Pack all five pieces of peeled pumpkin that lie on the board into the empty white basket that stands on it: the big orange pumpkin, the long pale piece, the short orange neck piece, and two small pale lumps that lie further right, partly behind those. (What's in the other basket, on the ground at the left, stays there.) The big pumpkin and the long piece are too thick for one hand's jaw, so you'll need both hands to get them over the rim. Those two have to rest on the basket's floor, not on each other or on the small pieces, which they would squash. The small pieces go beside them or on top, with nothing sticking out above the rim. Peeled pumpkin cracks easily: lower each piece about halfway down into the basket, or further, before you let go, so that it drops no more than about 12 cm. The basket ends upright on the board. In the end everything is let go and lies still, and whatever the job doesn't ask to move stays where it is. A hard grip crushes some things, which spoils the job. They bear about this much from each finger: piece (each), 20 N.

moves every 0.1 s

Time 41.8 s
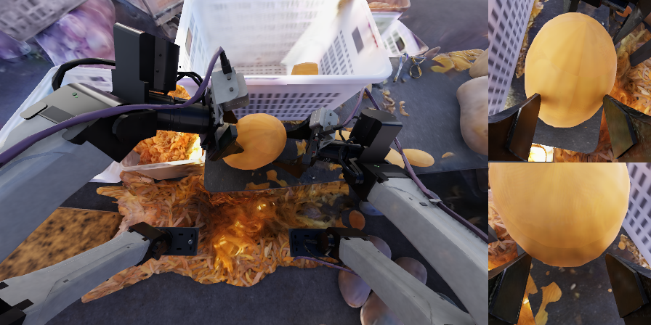C571 R524602294406516531531502595086 L499582297584552516520499402075

R512503497502501502500 L514505508498494503500
R512502499503501502500 L509506508498494502500
R512502499503502502500 L507506507499495502500
R510501499503501502500 L504503508500495501500
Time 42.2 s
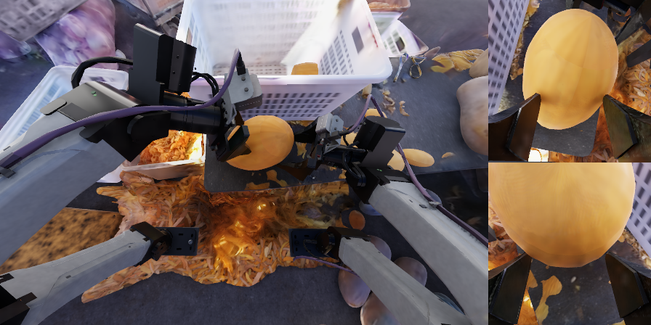C571 R527604293407515533533502594086 L502584296583554515521496402075

R509500500503501502500 L502501509502495501500
R509499501504501502500 L501498510503496500500
R508498501504501502500 L501496510504496500500
R507498502504501501500 L501495510504497499500
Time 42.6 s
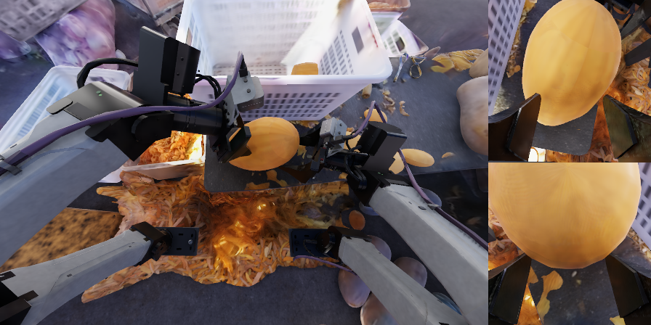C571 R530606292407514535536504593086 L502585296582556515522494403075

R507498503505501501500 L502494510505497499500
R505496503505500501500 L502494509505497499500
R503494503506499501500 L502494509505498498500
R501492503506498501500 L502494507504499498500
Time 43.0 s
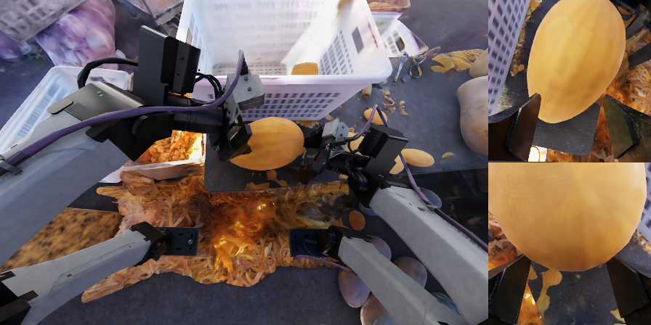C571 R532608292409514538539505592087 L502585297581555518524496403075

R500491504507497501500 L502495505503499498500
R500491504507497501500 L501497503
R500491504507497501500 L500498501
R500491504507497501500
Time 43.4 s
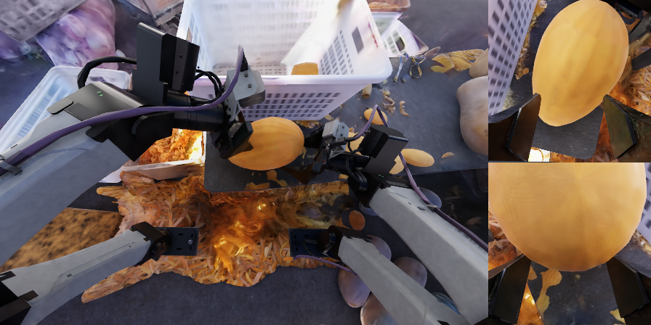C571 R532608292408514538539504592087 L502584299582554520525498403075

R500491503506497501500
R499491502505498500500
R499492502504498500500
R499492502504498500500
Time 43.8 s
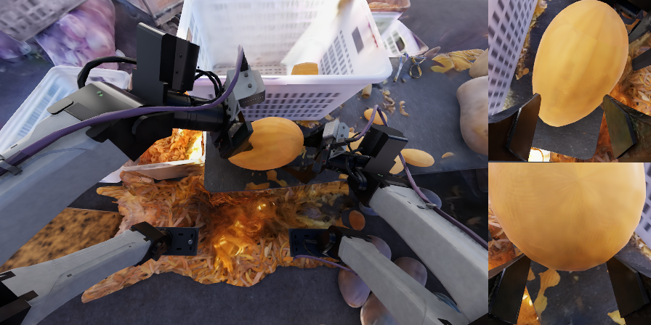C571 R532607292408513537538502593087 L502584299582554520525498403075

R500492502503499500500
R500493502
R500493502
R500493502
